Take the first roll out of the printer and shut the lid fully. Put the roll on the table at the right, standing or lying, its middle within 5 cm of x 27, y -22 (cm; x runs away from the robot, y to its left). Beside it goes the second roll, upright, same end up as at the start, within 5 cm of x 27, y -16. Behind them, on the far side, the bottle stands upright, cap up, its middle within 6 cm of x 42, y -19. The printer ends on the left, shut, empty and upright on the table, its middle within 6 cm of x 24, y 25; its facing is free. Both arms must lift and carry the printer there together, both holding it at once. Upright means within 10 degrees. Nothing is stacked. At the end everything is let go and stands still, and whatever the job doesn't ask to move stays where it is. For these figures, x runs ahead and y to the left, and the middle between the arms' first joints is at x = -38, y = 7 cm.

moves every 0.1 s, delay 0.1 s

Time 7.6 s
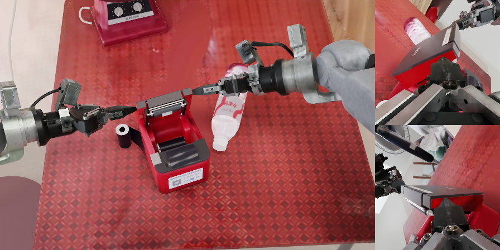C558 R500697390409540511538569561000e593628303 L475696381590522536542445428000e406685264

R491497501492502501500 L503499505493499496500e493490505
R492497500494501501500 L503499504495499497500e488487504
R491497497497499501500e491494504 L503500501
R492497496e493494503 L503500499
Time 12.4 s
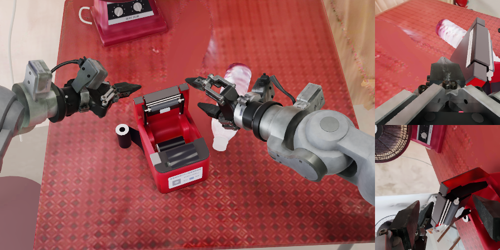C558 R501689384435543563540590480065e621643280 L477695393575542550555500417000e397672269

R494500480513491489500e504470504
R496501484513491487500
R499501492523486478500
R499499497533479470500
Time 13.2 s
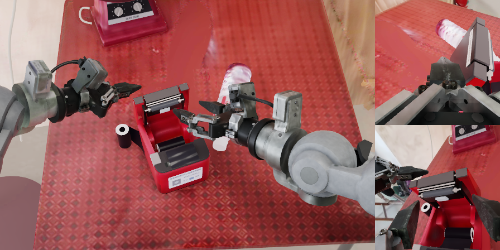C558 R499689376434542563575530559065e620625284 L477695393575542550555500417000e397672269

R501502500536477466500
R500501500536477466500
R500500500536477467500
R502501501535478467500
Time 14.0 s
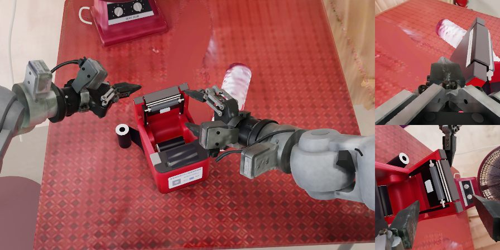C558 R498689376433541562491413549065e611605289 L477695393575542550555500417000e397672269

R502500502537477466500e478472506
R502501501536477466500e475472506
R503500502536478467500
R502499502537478467500
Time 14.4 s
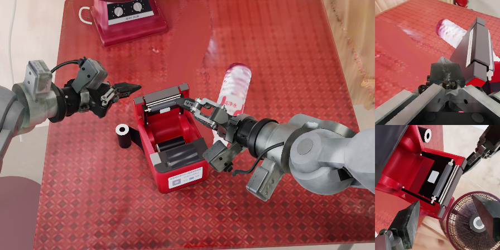C558 R498690376433542562441420490065e602594292 L477695393575542550555500417000e397672269

R500502501518487473500
R498504499500497480500
R492498499495499483500
R492499499495499483500
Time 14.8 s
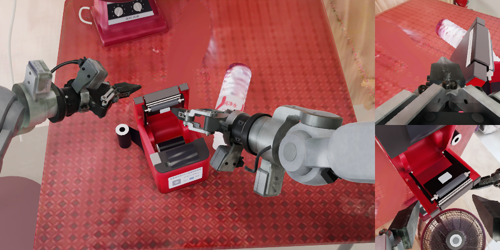C558 R498692375441554559420449467065e588581292 L477695393575542550555500417000e397672269

R492499501495498484500
R491500501495498484500
R492502502495498484500
R490503501495498484500e478498503
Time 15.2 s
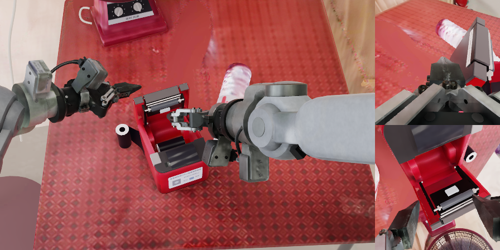C558 R497695374455573552411466470065e576574292 L477695393575542550555500417000e397672269

R491506501494498484500e483505507
R488508500493498486500
R489510500493498487500
R491509501494498488500e484515512
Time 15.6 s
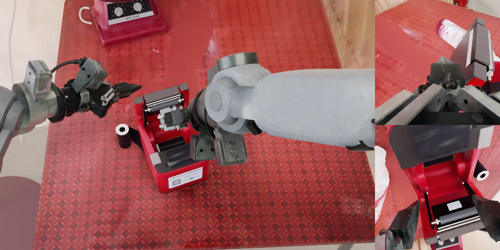C558 R495698373472586542406484470065e567574294 L477695393575542550555500417000e397672269

R493507502496498491500e495519513
R491506500496499495500
R494506500497499495500
R494506500498499495500e500518510
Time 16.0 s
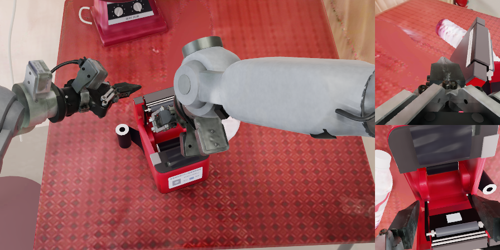C558 R493701373481591536405493469065e563578297 L477695393575542550555500417000e397672269

R496506500497499495500e504521512
R494506499496499497500
R495505501497500497500
R496503500e499511505
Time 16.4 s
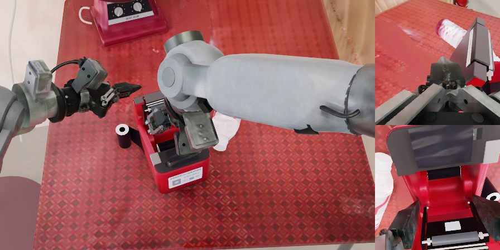C558 R492704373488594531405499468065e562584301 L477695393575542550555500417000e397672269

R497501500e504509504
R497500500
hold
hold
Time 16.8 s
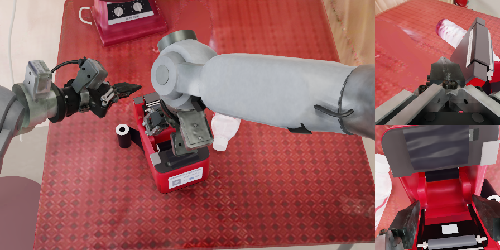C558 R492705373489595530405500468065e561587302 L477695393575542550555500417000e397672269

hold
hold
R500513500
R500527500500499500500
R500523498
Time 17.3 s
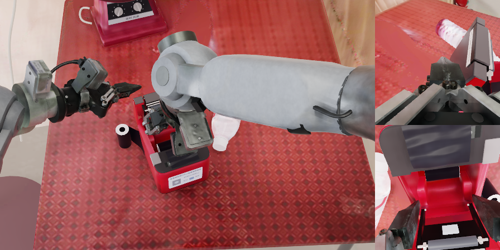C558 R491707374489595531405500468065e562588303 L477695393575542550555500417000e397672269

R501521498e509524509
R500520501e511527510
R498523498499500501500
R498515498
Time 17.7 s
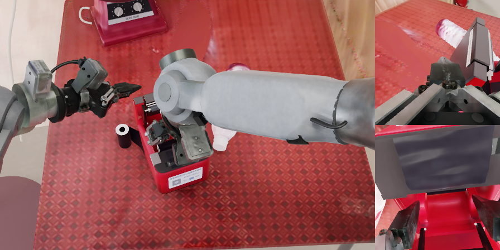C558 R492716373490595530406500467065e563596306 L477695393575542550555500417000e397672269

R498510501
R499510501e506517505
R499510501e508519505
R498510499
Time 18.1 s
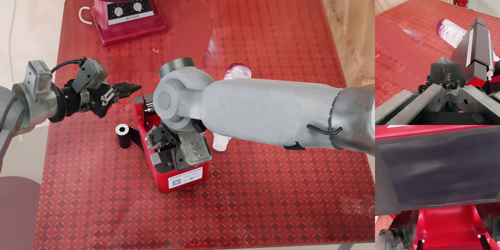C558 R492720374490595531406501466065e564601307 L477695393575542550555500417000e397672269

R499507500
R500507501
R499507501e505513502
R499507501e506514503
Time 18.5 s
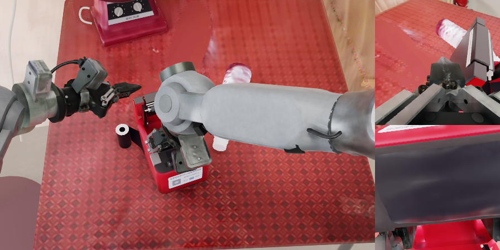C558 R491723374489595530406500466065e565605308 L477695393575542550555500417000e397672269

R500505499
R500502500
R501502500
R501502500
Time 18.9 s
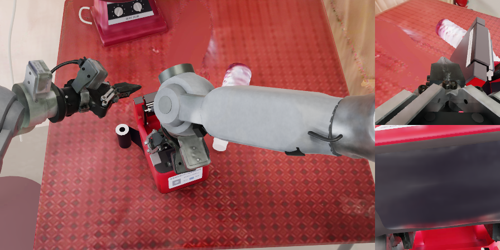C558 R491724374489595530406500466065e566608308 L477695393575542550555500417000e397672269

R501502500
R501502500
R501502500
R501502500
R501502500500500500481
R501502500500500500481
R501501500500500500486
R501501500500500500490
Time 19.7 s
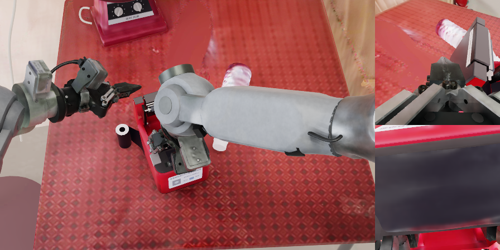C558 R491724374489595530406500466058e566607308 L477695393575542550555500417000e397672269

R501501500500500500490
R500500500500500500490
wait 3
R500476499
R501452497
R502436500
R505434502
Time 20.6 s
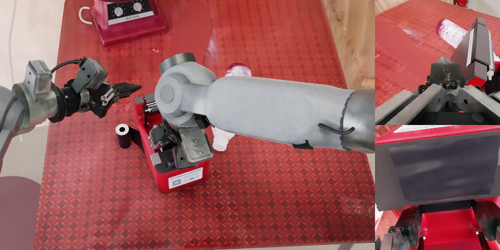C558 R492714372490595529406500467058e568602307 L477695393575542550555500417000e397672269

R504459502
R500481502
R498497498
R499498499
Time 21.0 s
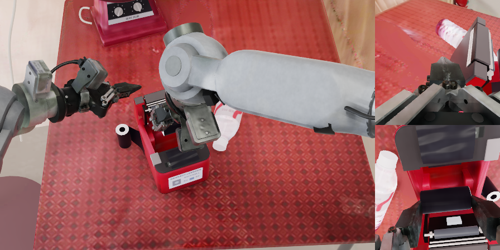C558 R494702373489595530406500467058e572595304 L477695393575542550555500417000e397672269

R499497500
R499497500
R498497500
R499498500
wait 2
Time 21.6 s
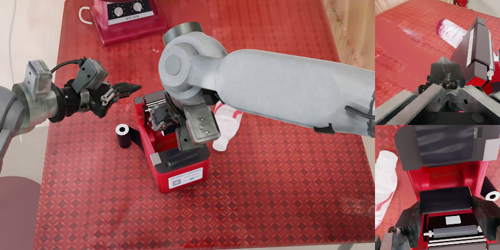C558 R493701373489595530406500466058e573594304 L477695393575542550555500417000e397672269

hold
R513496502500504500490
R527491505500508500490
R536496509501509500490
R537504509501508500490
R538509506500508499490
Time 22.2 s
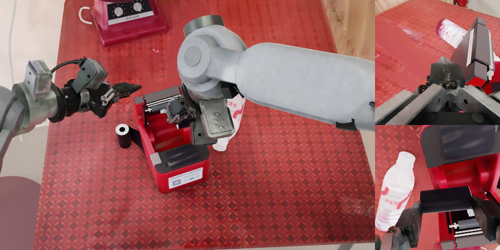C558 R503699375491595532403499475058e578593302 L477695393575542550555500417000e397672269

R538509507499509499490
R537508507499509500490 L502499491
R538508508500509500490 L505499481
R538510507500508500490 L508499476
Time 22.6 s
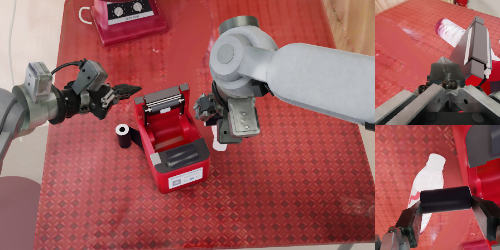C558 R517702377495595532401500487057e585594300 L477695391575543550556500417000e396672267

R537510506500508500490 L510498477
R538510507500508500490e513499494 L510499477
R538510506500508499490e511499495 L511501477e489500484
R539508507500509499490 L510504477e489499484
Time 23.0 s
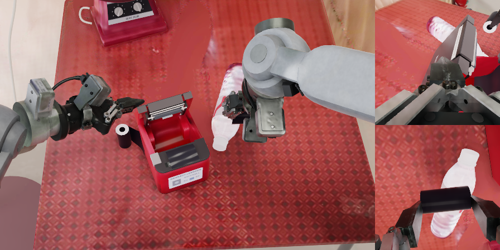C558 R531705380499595532400499497057e592595298 L479695383575542551556500417000e392674261

R538508507500509500490 L510507477
R538509508500509500490 L511510478
R538510507500509500490 L510511479
R538510507500509500490 L508512481
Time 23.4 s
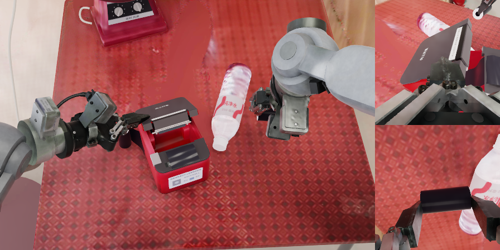C558 R545707382502594533400499509057e597596296 L482697376575542551556500417000e389675255

R539510507499509499490 L507512483
R538510507499509499490 L506512486
R538510507500508500490 L505512488e494498491
R538513506500509500490 L504512490e494497493
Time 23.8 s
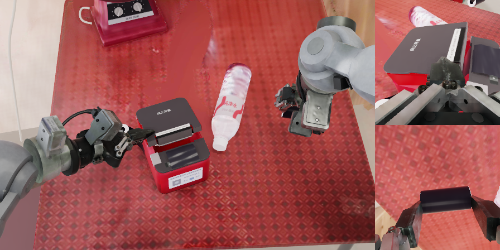C558 R559710385506595532402500520057e601598294 L484702370575542551556500417000e388677251

R537516506500510500490 L503513491
R526523503499506499490 L503511493
R517526501e498509504 L502509495
R510525500 L501507496
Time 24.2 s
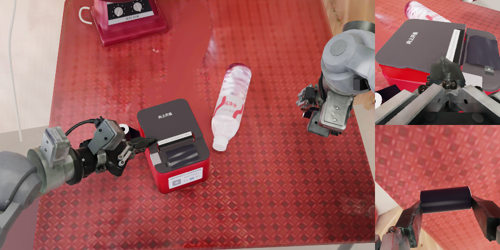C558 R571716387509595531404499529057e603601294 L485705368576542550555500417000e387676249

R506515500 L501504497
R503513500 L501504497
R501513500 L500503498
R501514499 L500503498
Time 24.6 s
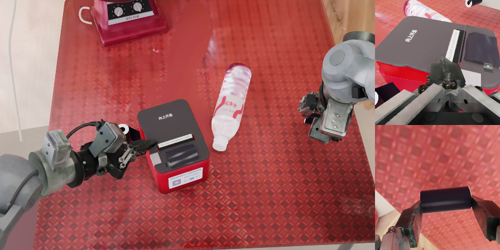C558 R572721387509595531404500530057e603603295 L485706367576542550555500417000e387677249

R501512499 L500503498
R501510500 L500504498
R501509499 L500504498
R501509499 L500504498
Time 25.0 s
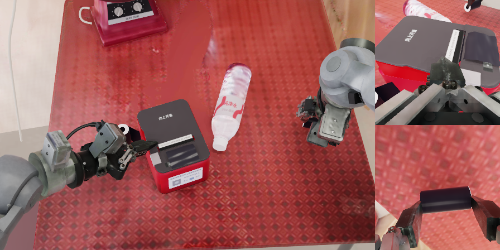C558 R572725387509595531404500530057e602605296 L485707367576542550555500417000e387677248

R501510499 L501504498
R501509500 L501504498e497496500
R501506500 L500504498e497496500
R501503500 L500504498
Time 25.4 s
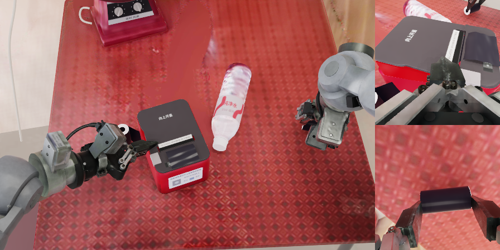C558 R572727387509595531404500530057e602607296 L485707367576541551556500417000e387676248

R501502500 L500504498
R501502500 L500504498
L500504498
L500504498
L500504498
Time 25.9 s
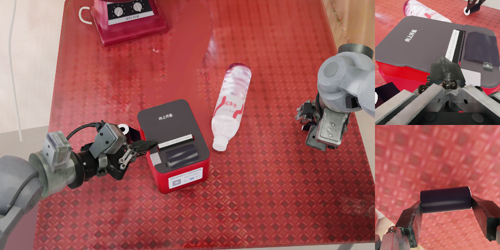C558 R573728387510595531404500530057e601607297 L485707367576542551555501417000e386676248

L500504498
R500500500501500500532 L493493495499500500540
R500500500501500500532 L486483491499500501540
R500485498500500501526 L483482495499500501540
R501470499500501501509 L488483500501501500535
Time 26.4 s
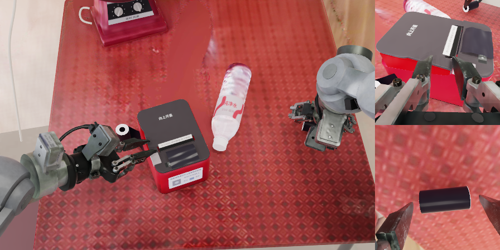C558 R572728387510594531404500529080e601607297 L482706365575544550555499417025e384674247

R500460503501501501500 L489487502501501500522
R489462504501499504500 L485493505500501501512
R481465504501499506500 L482498508500501502500
R485476504501499504500 L486500508
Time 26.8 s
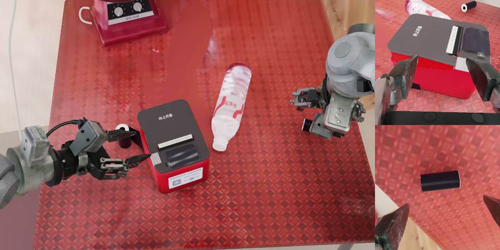C558 R571715387507595531405497530088e604601293 L477703364575545547553500415059e382671247

R479488504501499504500 L486502508499501501500
R471496504500499506500 L484503509499502502500
R463498505501499507500 L479504513500501502500
R464499505501499507500 L481505511499502502500
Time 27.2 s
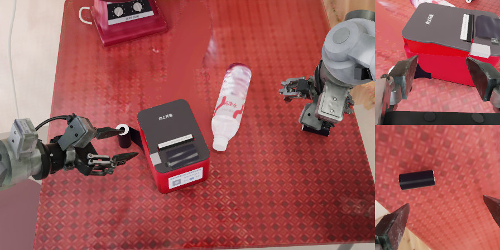C558 R562711389500595531405490529088e603600293 L470705367575549545551500414059e381669249

R464499504500499508500 L481506511499502502500
R465498504500499508500 L482504512500501502500
R465498505501499507500 L481505511499501502500
R464499504501499507500 L482505511499502502500
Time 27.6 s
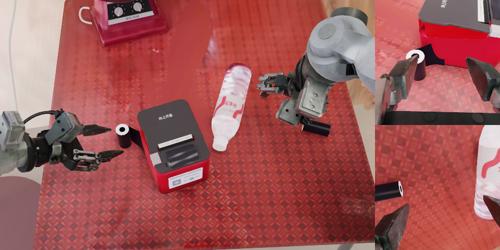C558 R548710391489594532406480528088e600601296 L463709370574553541549500413059e382667252

R478500502500499505500 L489501509
R481499502500499504500 L491501508500500501500
R480499503500499504500 L491501507500501501500
R476499503500499505500 L489501508
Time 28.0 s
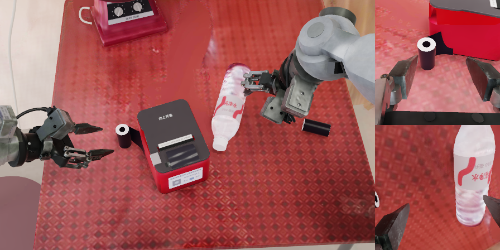C558 R539710392482593532407473526088e598603298 L458712372573555539547500412059e382666254

R486499502 L494498507
R489499501501500502500 L496499505500501500500
R488499501501500502500 L497498505
R487500500500499502500 L495498506
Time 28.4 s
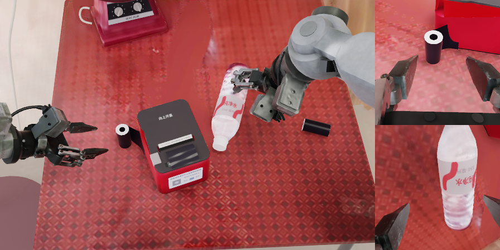C558 R534710393479592532408470526088e596604299 L455714373573556538546499411059e383665256

R489500501 L496498505501501500500
R491499501500500502500 L497497504
R491499501 L498497505
R492499501500500502500 L498497504500500500500
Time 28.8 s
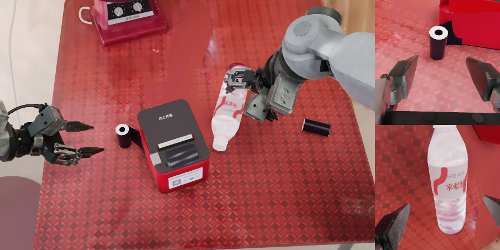C558 R530710393477592532409468525088e595604299 L453714374573557537546499411059e383665257

R491499501 L498497504
R493499501 L499496504
R495499500 L500496504
R498499500 L502496503
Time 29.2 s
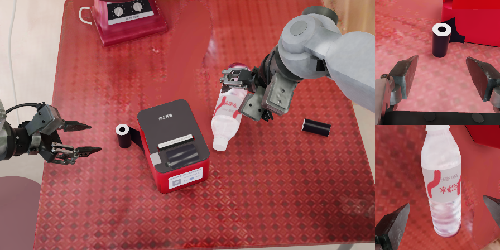C558 R528710393475592532409467525088e594605300 L451715375573558537546499411059e384665258

L502495503
L502495502
L502495502
L502496502
L501497502
